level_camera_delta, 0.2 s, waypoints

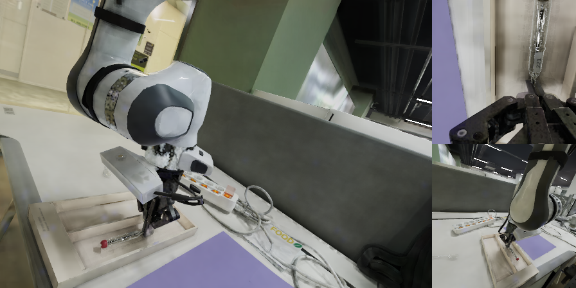R -33 318 404, 6 100 6, -77 1 63, 3. Camera 336, 8 21 97, 93 -37 0

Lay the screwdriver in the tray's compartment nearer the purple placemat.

R503501501501501500497
